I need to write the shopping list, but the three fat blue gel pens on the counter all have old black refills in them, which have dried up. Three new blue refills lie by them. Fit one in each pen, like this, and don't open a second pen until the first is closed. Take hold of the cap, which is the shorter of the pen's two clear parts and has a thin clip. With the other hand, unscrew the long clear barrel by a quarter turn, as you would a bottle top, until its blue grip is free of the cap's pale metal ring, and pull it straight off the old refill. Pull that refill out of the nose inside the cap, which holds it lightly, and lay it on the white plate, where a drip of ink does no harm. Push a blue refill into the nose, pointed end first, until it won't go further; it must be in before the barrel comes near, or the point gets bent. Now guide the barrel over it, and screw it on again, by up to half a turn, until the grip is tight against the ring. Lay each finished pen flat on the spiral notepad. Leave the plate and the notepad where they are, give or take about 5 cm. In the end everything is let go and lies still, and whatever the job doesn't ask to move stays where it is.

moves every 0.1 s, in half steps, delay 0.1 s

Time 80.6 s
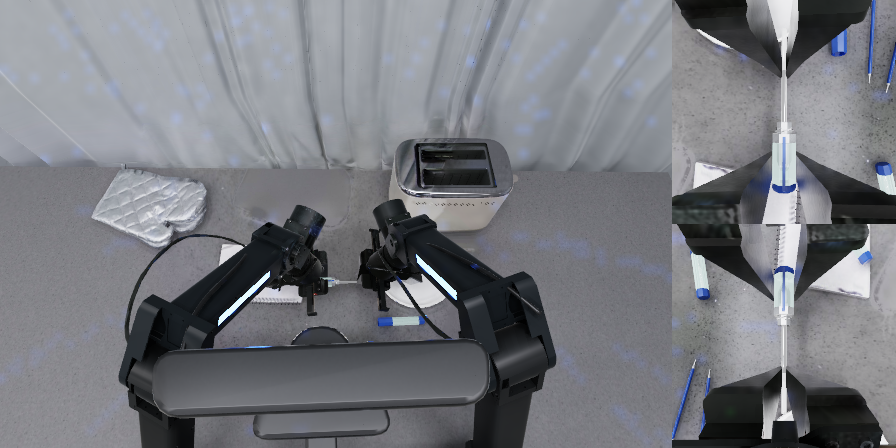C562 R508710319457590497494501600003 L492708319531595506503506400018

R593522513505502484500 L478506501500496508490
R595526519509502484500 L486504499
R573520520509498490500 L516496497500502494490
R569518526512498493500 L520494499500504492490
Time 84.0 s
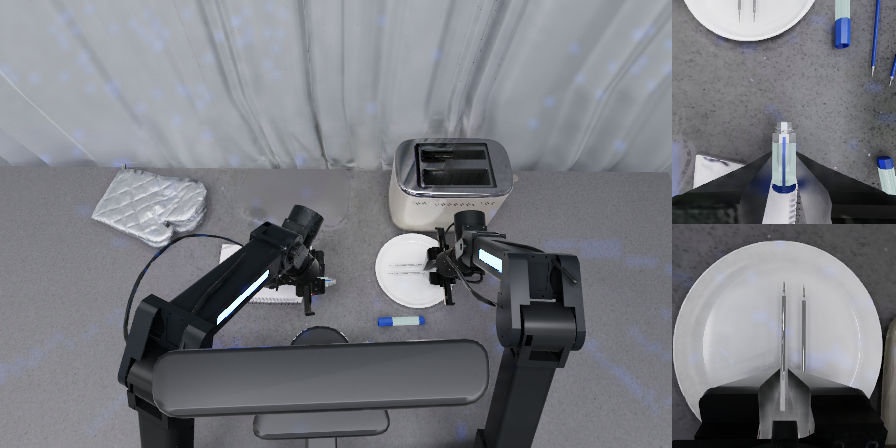C562 R548730333468593517496480598010 L489709319528596507504506400018

hold
hold
hold
R498468496
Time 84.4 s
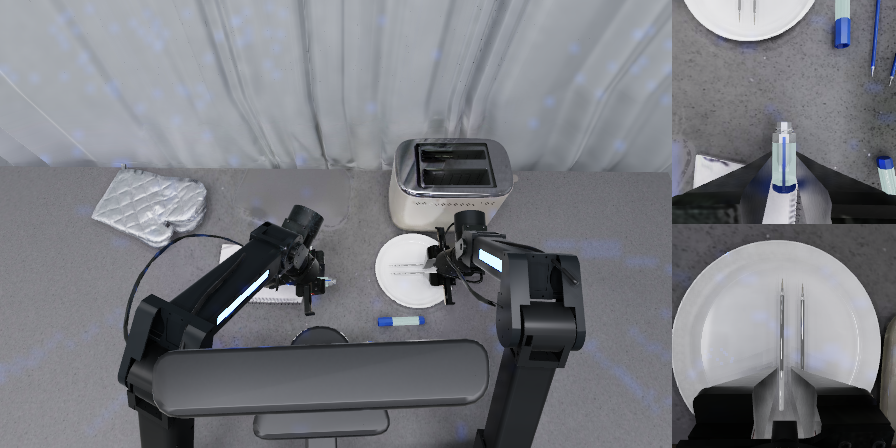C562 R548730333469593517496480598013 L489709319528596507504506400018

R496436492
R486436469496502496500
R475460445492504494500
R473480439488504493500
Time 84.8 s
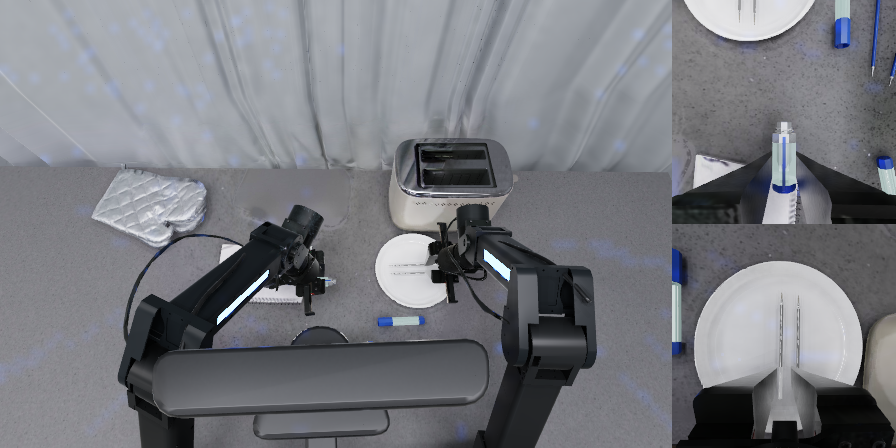C562 R546721327471594516495482598013 L489709319528596507504506400018

R477488441490506491500
R475494437491506489500
R473498437490506491500
R473498439492506492500
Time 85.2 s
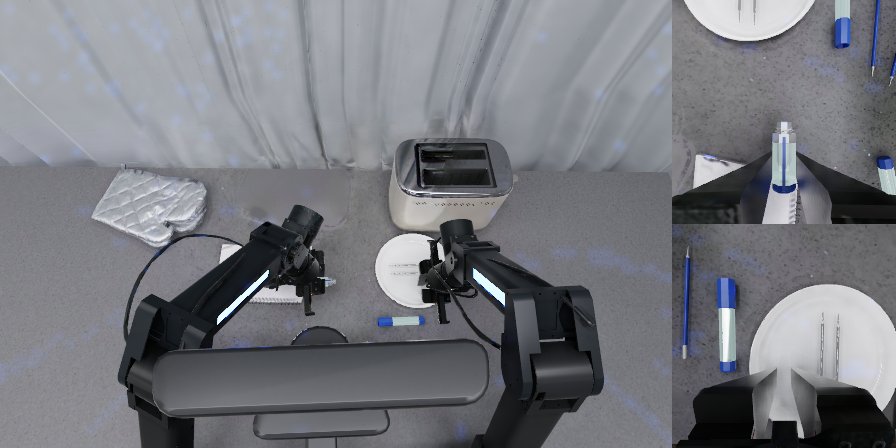C562 R541720315476597510496489599013 L489709319528596507504506400018

R473498435492508492500
R475498441492508492500
R475498441492508492500
R475500441490506491500
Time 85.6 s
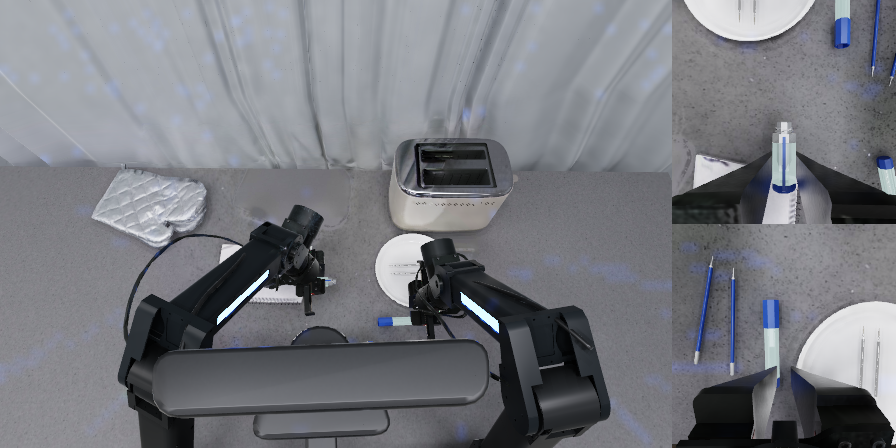C562 R536720304481598506498494600013 L489709319528596507504506400018

R477500443490506491500
R486500461494506494500
R493510476496506496500
R495520484498506498500
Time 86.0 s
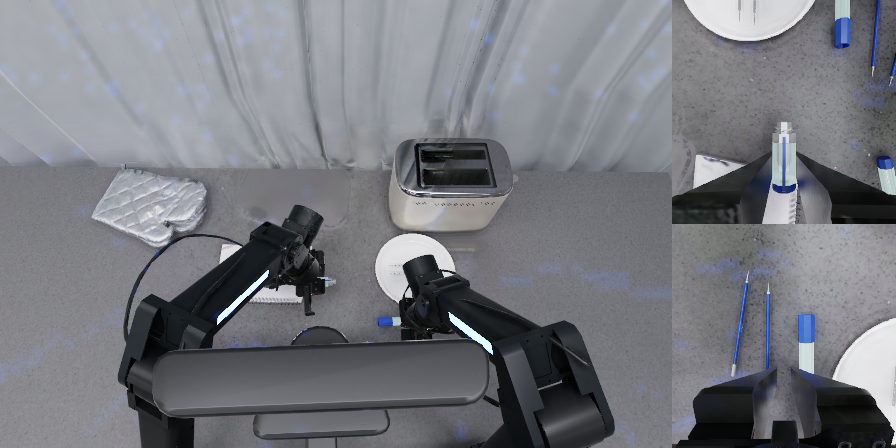C562 R532720295485599501499499600013 L489709319528596507504506400018

R495522488
R495520490498502498500
R496516494
R496514492
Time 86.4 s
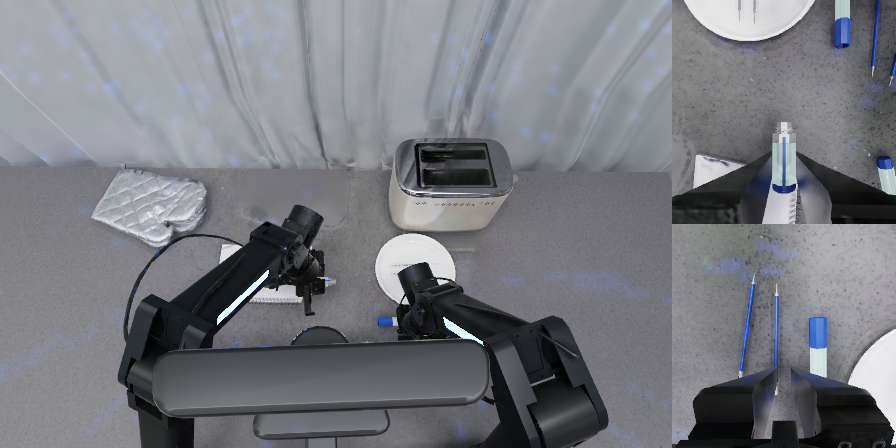C562 R531724293486599500500500600013 L489709319528596507504506400018

R496514492
R496514492500504498500
R498514494
R498508496
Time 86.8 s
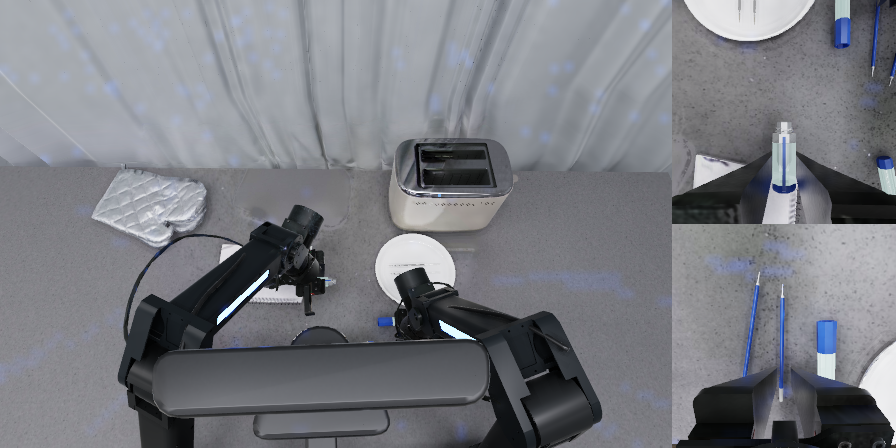C562 R531726291487599500501500600013 L489709319528596507504506400018

R500504498
hold
hold
hold
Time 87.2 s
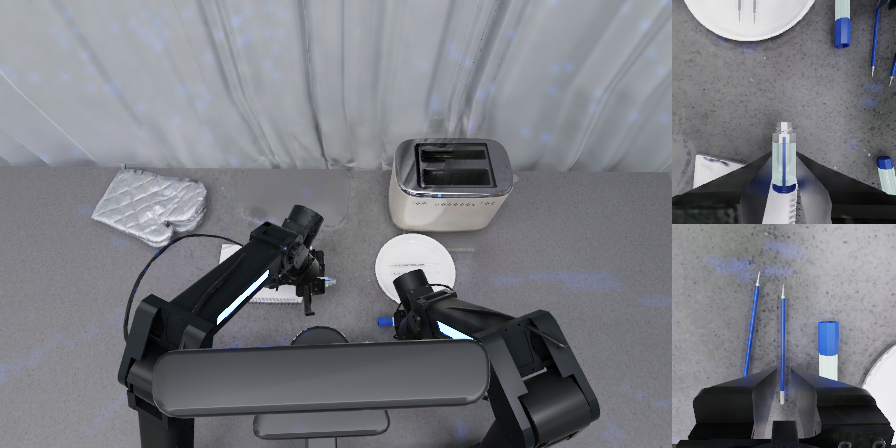C562 R530727291487599500501500600013 L489709319528596507504506400018

R500508498
R500516498
R500520500
R498520502
R498516502
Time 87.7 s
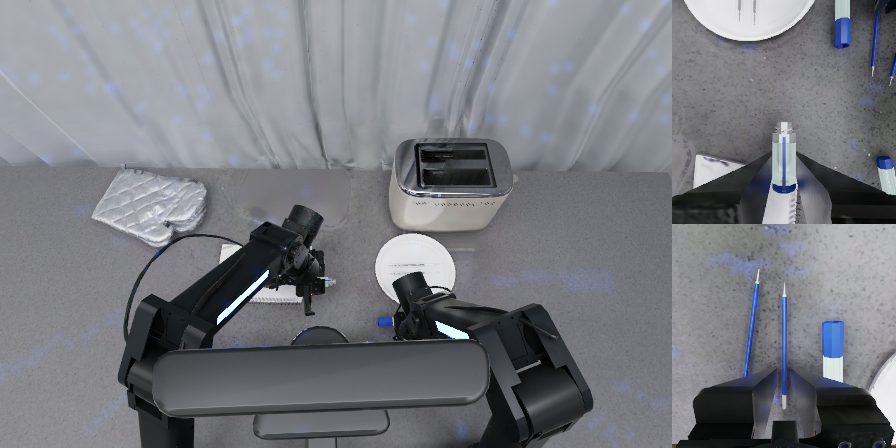C562 R531730291488599500502500600013 L489709319528596507504506400018

R500514500
R500508500
R500506500
R500506498
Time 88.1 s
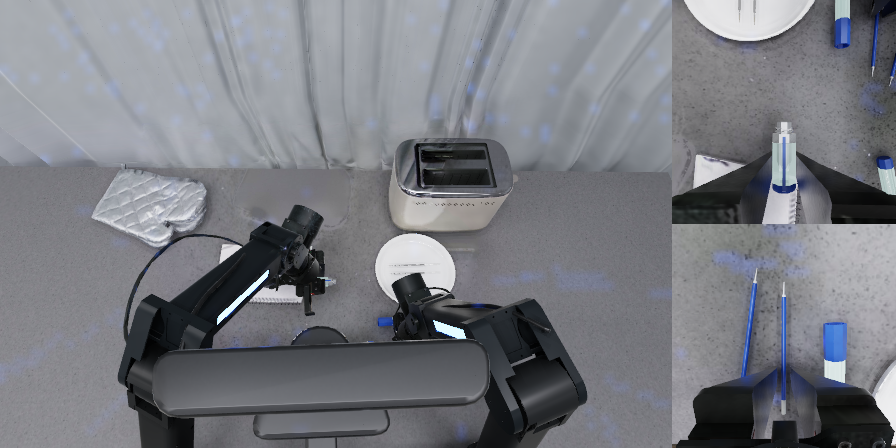C562 R530731291487599500502500600013 L489709319528596507504506400018

R500506500
R500506500498500500487
R500506500498500500487
R502504504502500498495
R502504504
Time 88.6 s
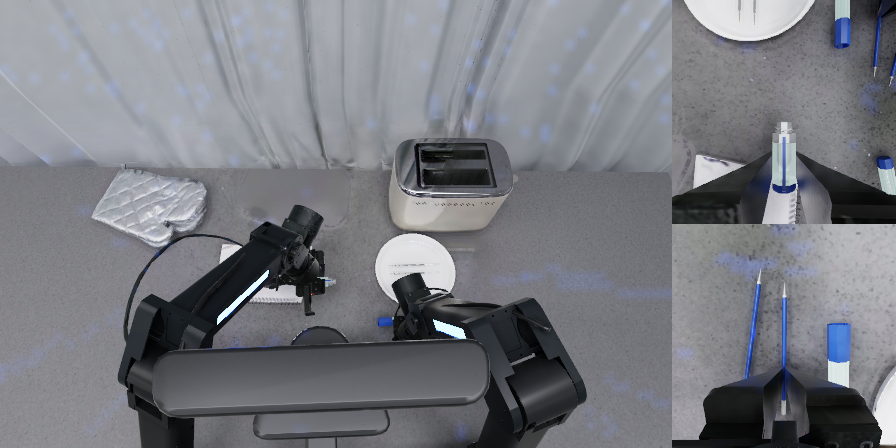C562 R530731290487599498502502600003 L489709319528596507504506400018

R502502504
R502502504
R501468510508500498497
R499432516512500501497
R494430530524500503497
R492450538534500504497
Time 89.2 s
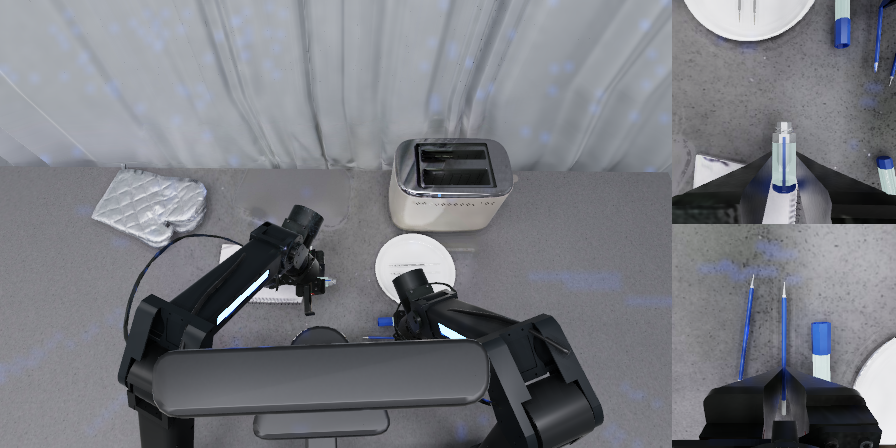C562 R530724293487599505501495600003 L489709319528596507504506400018

R492470546540500504497
R489474556544500504497
R487476559546498504497
R485476559548498506497
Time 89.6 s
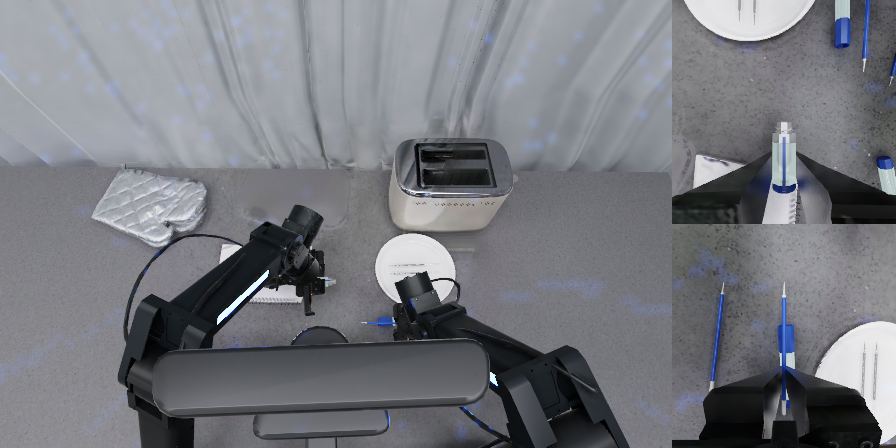C562 R529719301485594531501469595003 L489709319528596507504506400018

R485474561548498506497
R487470563550498507497
R485468563550498505497
R483470559546498504497
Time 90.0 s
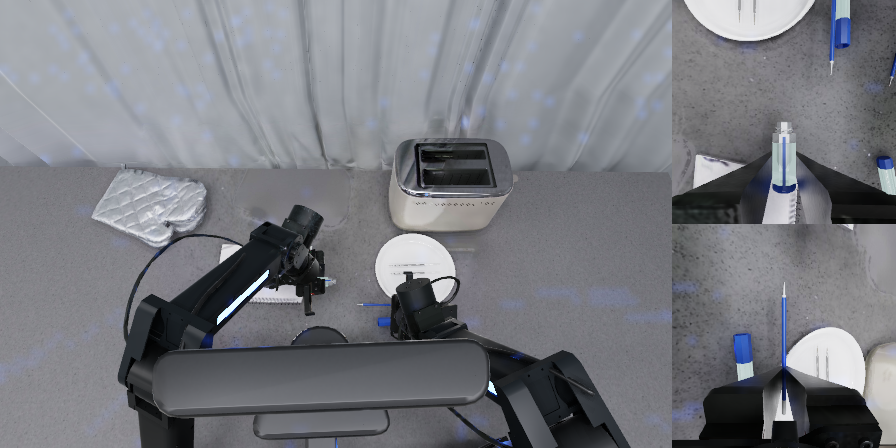C562 R527716311482581555503444583003 L489709319528596507504506400018

R486476541532498504497
R480478529524498503497
R477482519518498503497
R475484517514498503497
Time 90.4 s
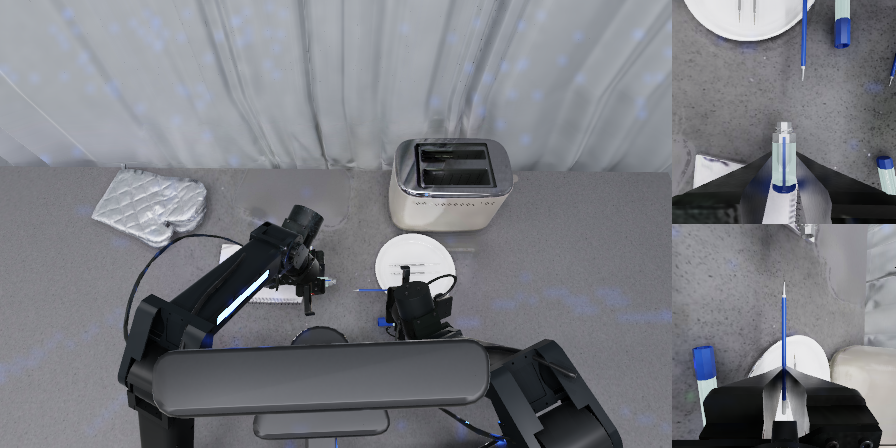C562 R524713316480572566503433574003 L489709319528596507504506400018

R481484515512500503497
R483486513510500501497
R483488513510500501497
R483488513510500503497
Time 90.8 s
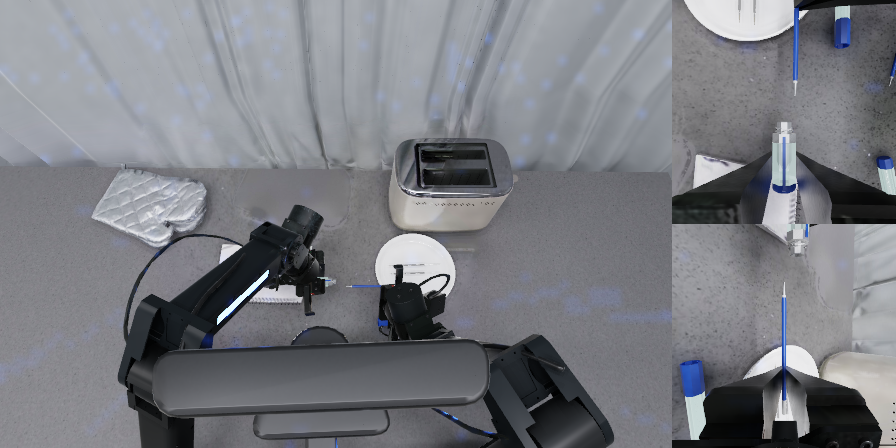C562 R521712318480569570503429570003 L489709319528596507504506400018

R485488511510500503497
R489488509508500502497
R494490508
R496494506
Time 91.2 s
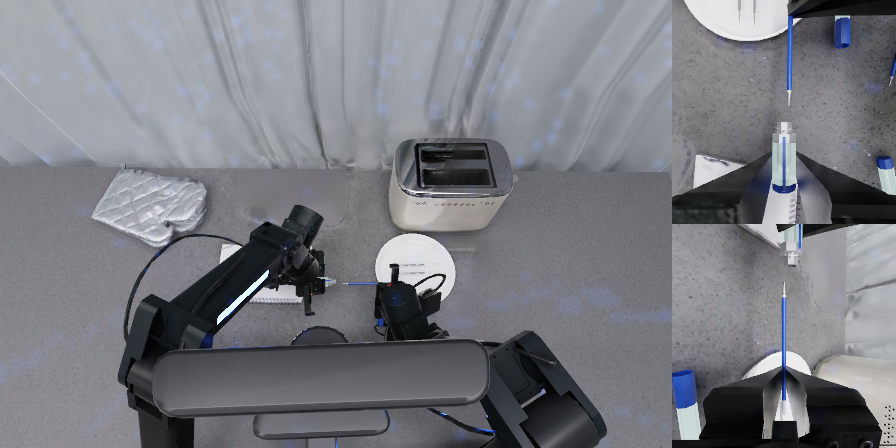C562 R519711319480566572503427568003 L489709319528596507504506400018

R496494504
R496494504
R496494504
R498494504
R498496502
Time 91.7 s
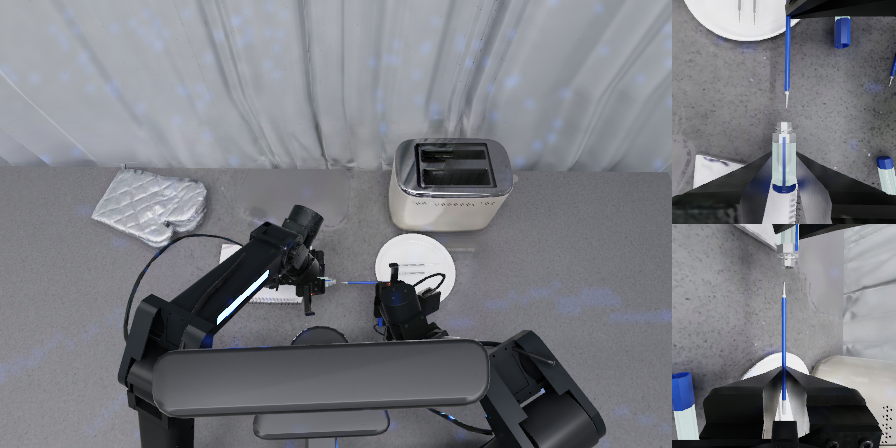C562 R519710319479565573504426567003 L489709319528596507504506400018

hold
hold
R496496500500502498506
R492494500500504494500
R484496499498504496500
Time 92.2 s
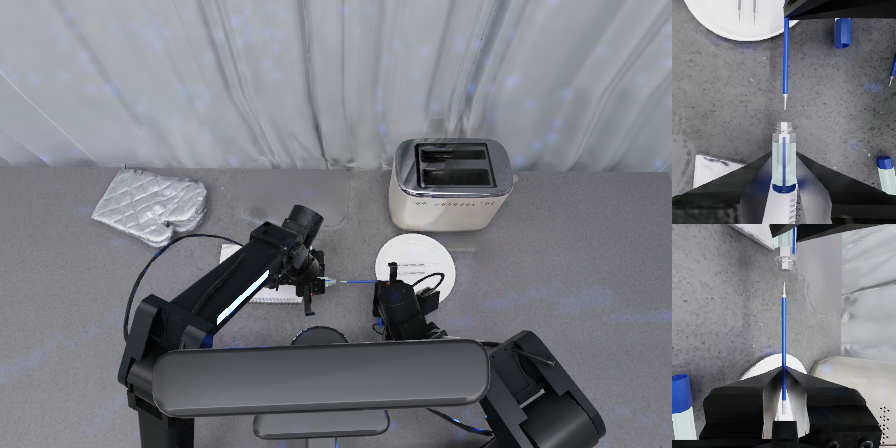C562 R517709319480565574503425566003 L489709319528596507504506400018

R480498497
R472500495
R466502494
R466502496
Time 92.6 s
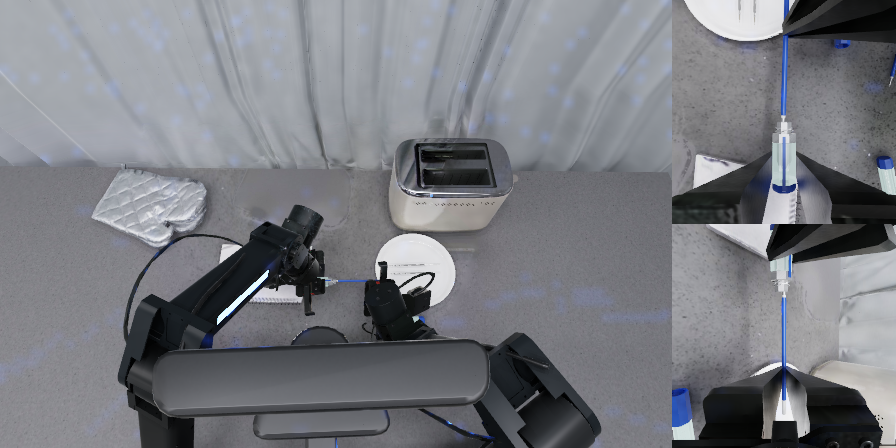C562 R512709319482565574503425567003 L489709319528596507504506400018

R470502496
R474500497
R486502499
R488502499
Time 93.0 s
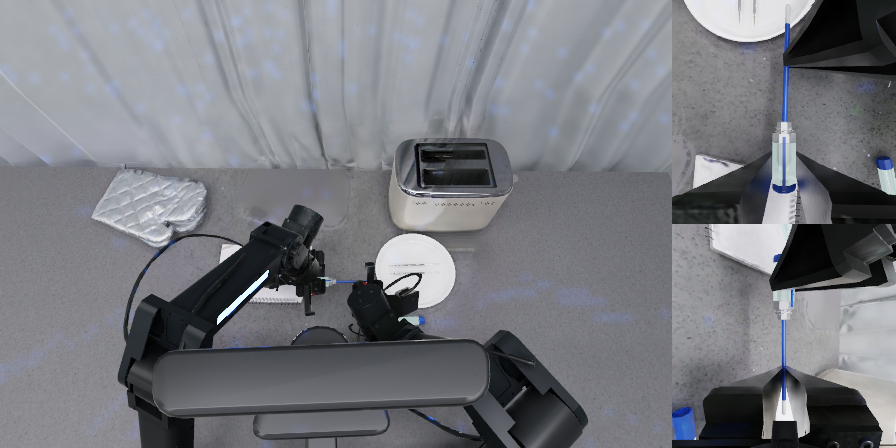C562 R507708319482565574502426567003 L489709319528596506504506400018

R484500499
R482500499
R480500497
R478500497 L504500498
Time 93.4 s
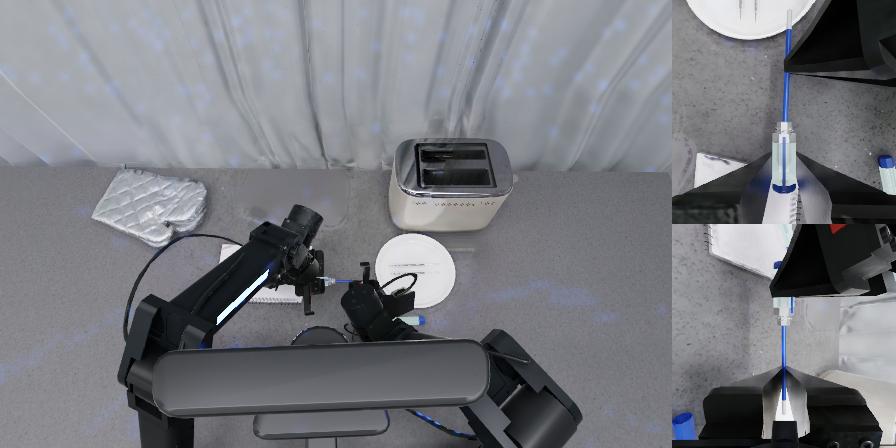C562 R506708319484565574503426567003 L489709320527596507504506400018

R480500497 L504500498
R482500499 L506500498
R484498499500496504500 L506500498
R484498497500494504500 L506500496
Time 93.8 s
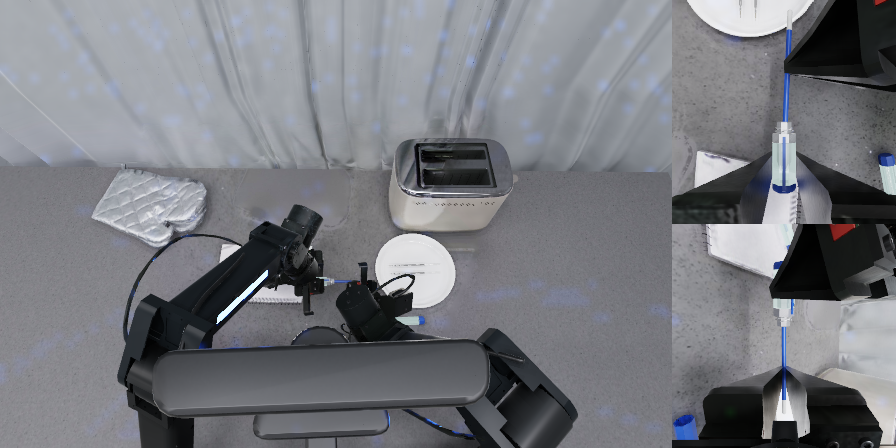C562 R505709319486566574503425567003 L488709320526596507504506400018

R484498497500494504500 L506500496
R484498499500494506500 L506498496
R484498499500496506500 L506498498
R486498499500496504500 L506498498
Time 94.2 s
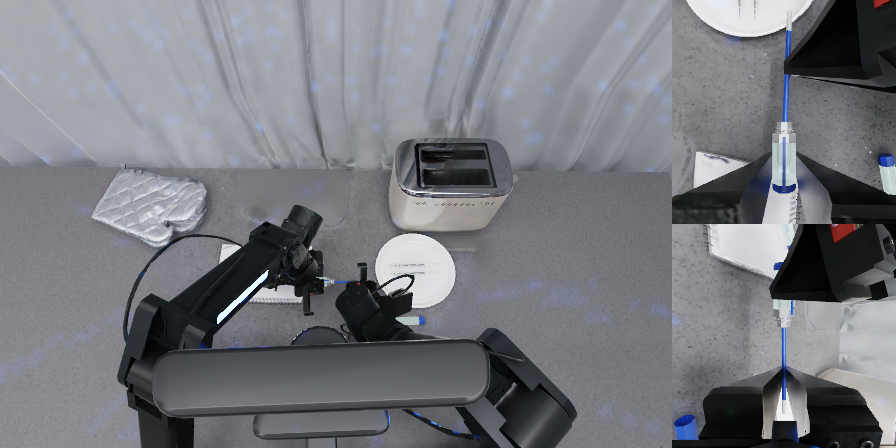C562 R505709319485566574503425567003 L489709319527596507504506400018

R488496499 L506498498
R490496499 L506498498
R492498500 L504498498
R492498500 L504498498
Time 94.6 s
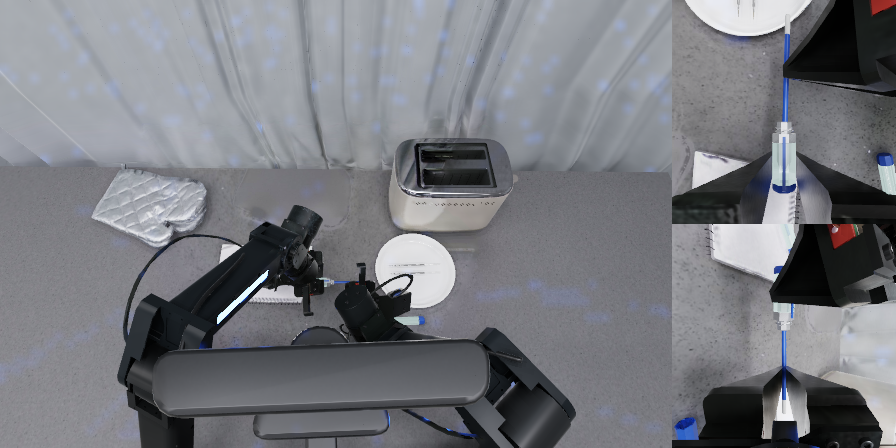C562 R504709318484566574503426567003 L488709319526596506504505400018

R494496500 L506498498
R494496500 L506498498
R496498500 L504498500
R496498500 L504498500
R496498500 L504498500
R496498500 L504498500
R496498500 L504498500
R496498500 L504498500
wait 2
R500500500500500500529
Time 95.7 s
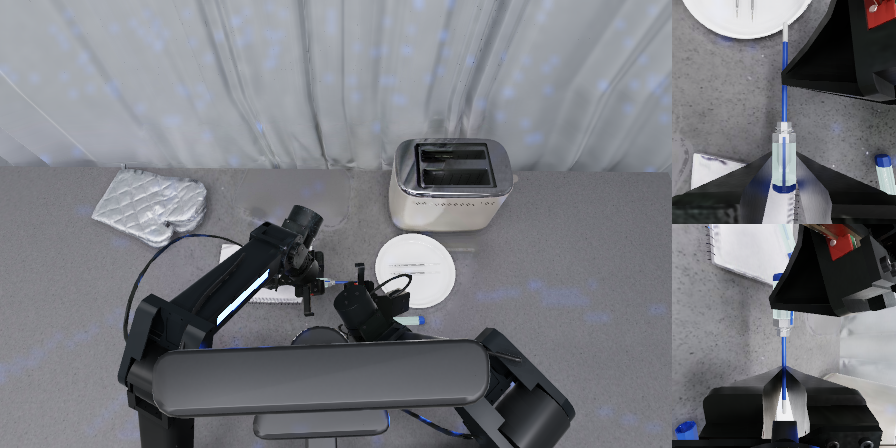C562 R503709318483566574503426567003 L489709319527596506504505400018

R500500500500500500529
R520506501498506494518 L486504505502498506490
R536514502497510488500 L467508510503494512490
R532512502499510490500 L470508508503494512490
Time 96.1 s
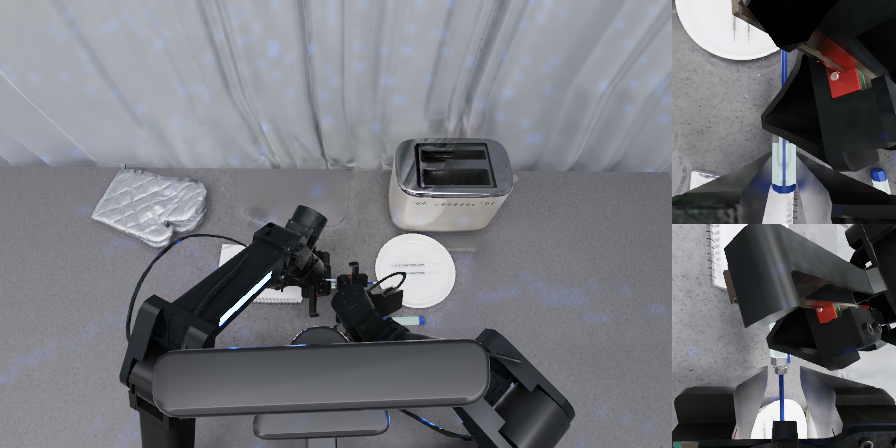C562 R500707318478565573503426567031 L492708319531595506503505400018

R520508501500506494500 L480506503502496508490
R512504501 L490502501
R536502504 L494500502
R562500505
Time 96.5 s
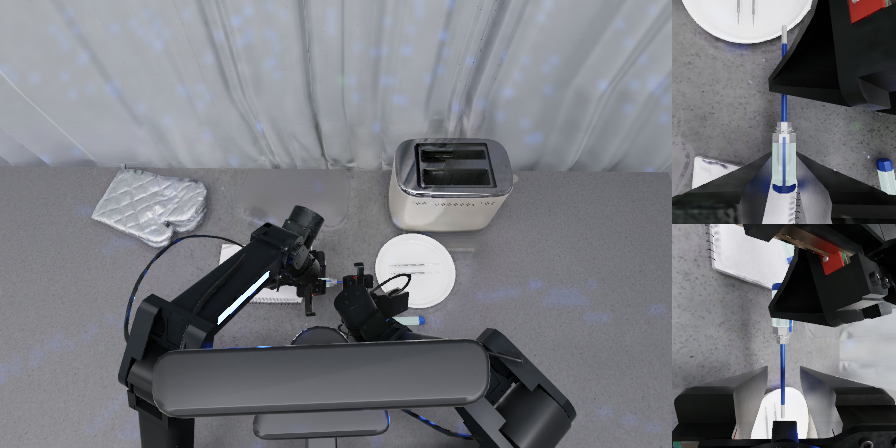C562 R505709318482566573503426567031 L490709319528596507504506400018

R558498505
R552498503496494502500
R560500499492494502500
R560502497490494499500
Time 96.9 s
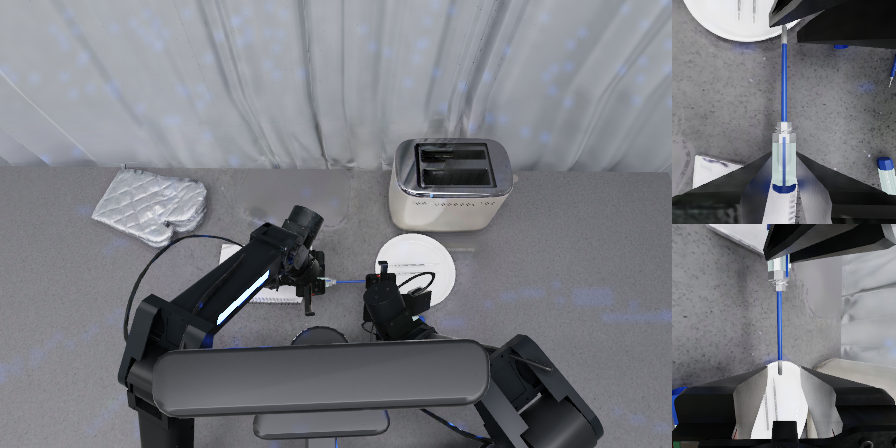C562 R516708319483567573504427568031 L490709319528596507504506400018

R539512484478492501500
R525518473466490504500
R518522467458490506500
R516526463456490506500
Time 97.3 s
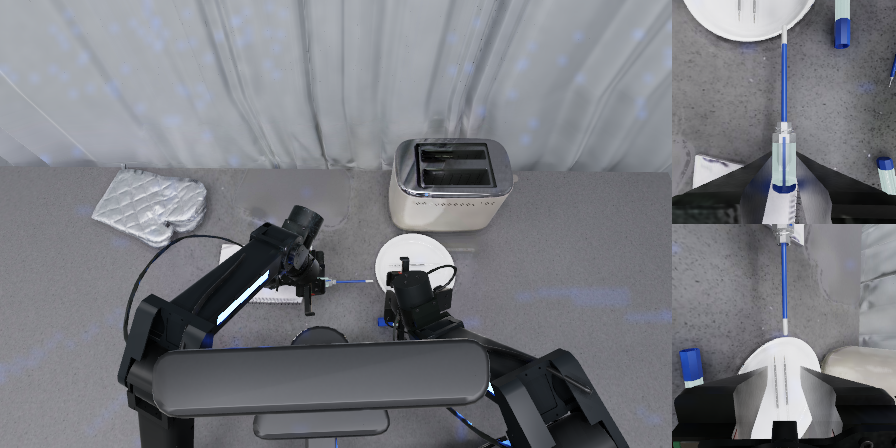C562 R525710317480576562504438578031 L489709319528596507504506400018

R516526461454490506500
R516524461454490506500
R516526459454490504500
R518526459454490504500
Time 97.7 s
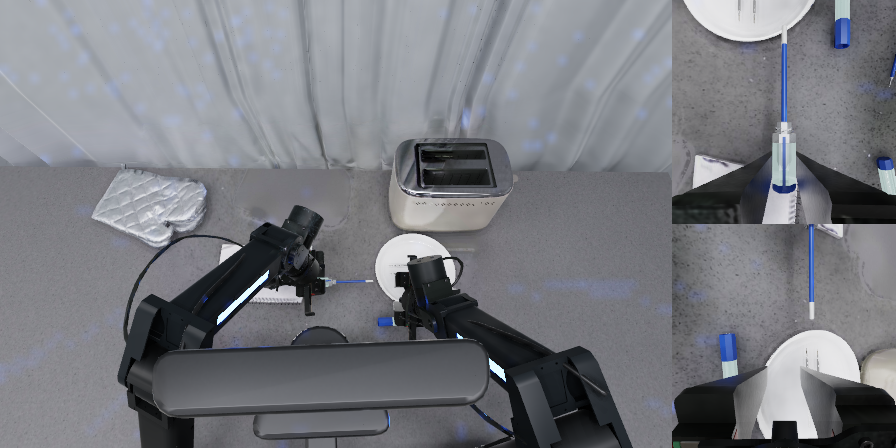C562 R529713312475590535501464593031 L489709319528596507504506400018

R518526459456490506500
R516526459456492506500
R510518468470494504500
R505520476480496503500
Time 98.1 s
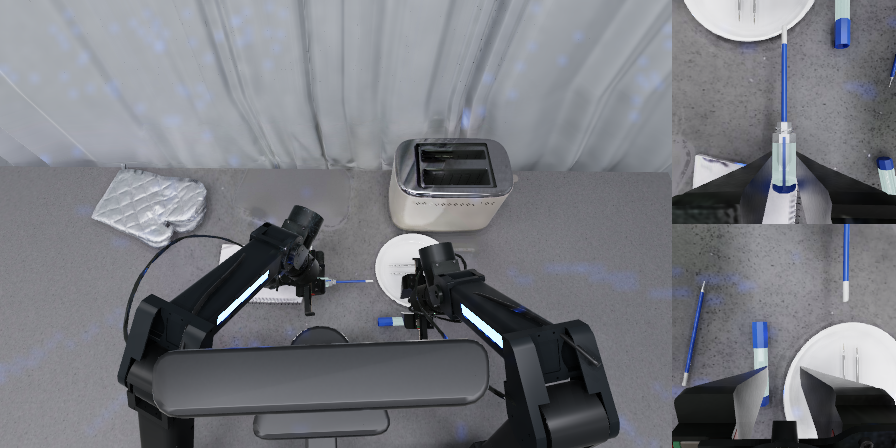C562 R532717307472595514499485599031 L489709319528596507504506400018

R503522484486496503500
R503522488488498503500
R503518490490498503500
R501516490490498501500
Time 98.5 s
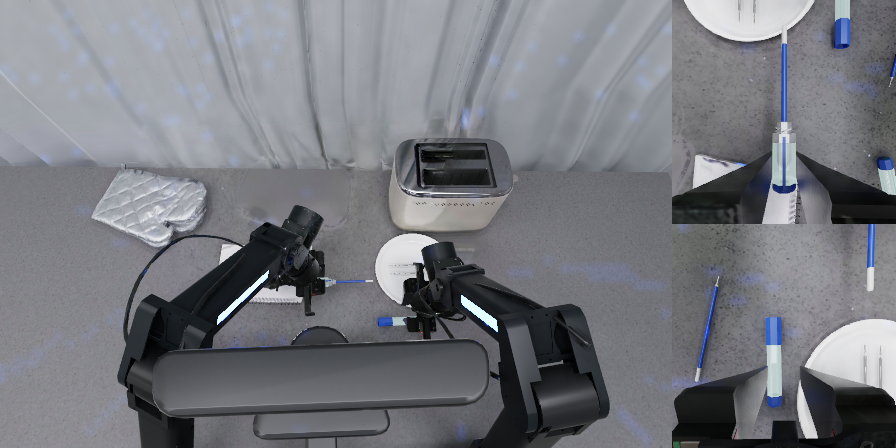C562 R533721305470595505497494600031 L489709319528596507504506400018

R501516490490498501500
R503516488490498501500
R503514490490498501500
R500510492492498502500
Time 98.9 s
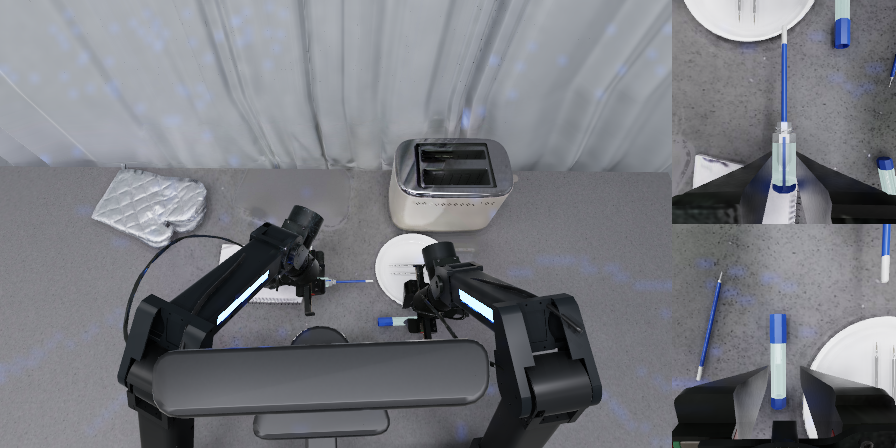C562 R533723304470595501496498600031 L489709319528596507504506400018

R498504494
R498502492
R498502494
R498502494
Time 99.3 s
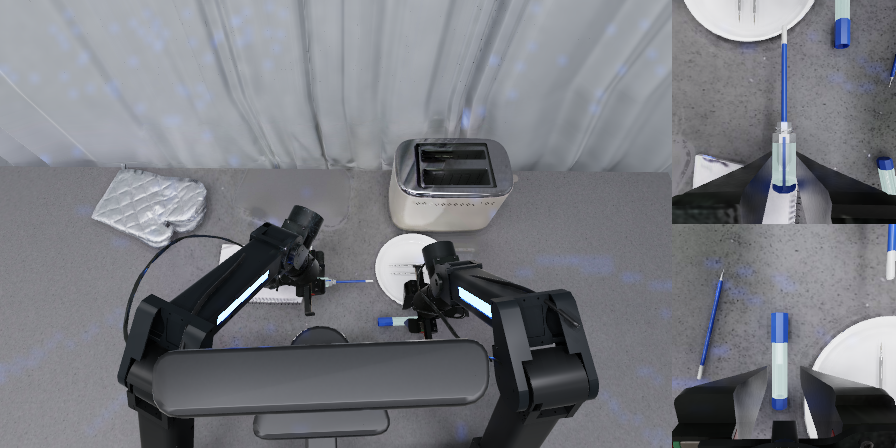C562 R533724304470595499496500600031 L489709319528596507504506400018

R498502494
R498502494
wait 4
R500510500
R500520500
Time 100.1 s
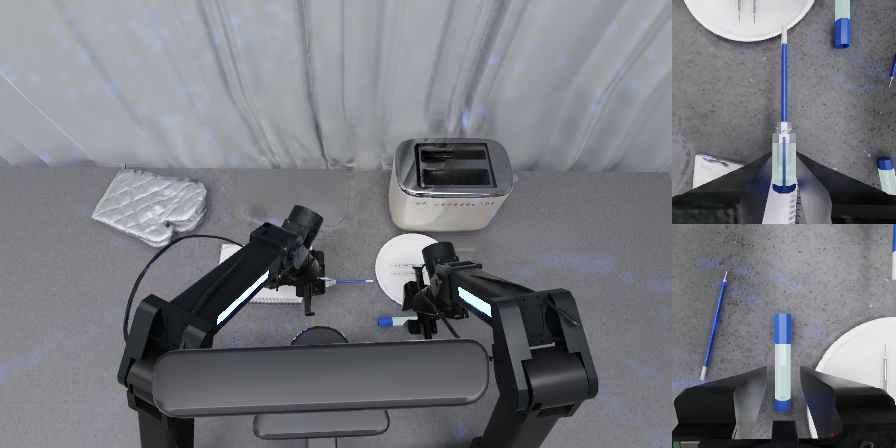C562 R533724303470595498495501600031 L489709319528596507504506400018

R500526502
R500524504
R500520504
R500518504
